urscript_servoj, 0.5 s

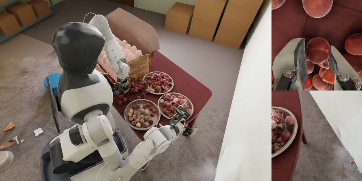R joints -80 -58 120 -130 -35 -7 77, 458 -344 288, 93 25 -27, 26 -97 -3, 126. L joints 142 56 -118 -130 67 -36 -12, 285 195 41, 5 -2 -100, -51 86 -5, 25. Camera 3 -717 1123, 25 61 -75, 93 -38 0
servoj([-1.4034, -1.0121, 2.0946, -2.2742, -0.6147, -0.1226, 1.3505]) # right
rq_move(0) # right
servoj([2.4719, 0.9833, -2.0591, -2.2621, 1.1688, -0.6242, -0.2112]) # left
rq_move(205) # left

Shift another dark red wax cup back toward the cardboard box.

servoj([2.5469, 0.9307, -2.0435, -2.3843, 0.8503, -0.3133, -0.6649]) # left
rq_move(179) # left
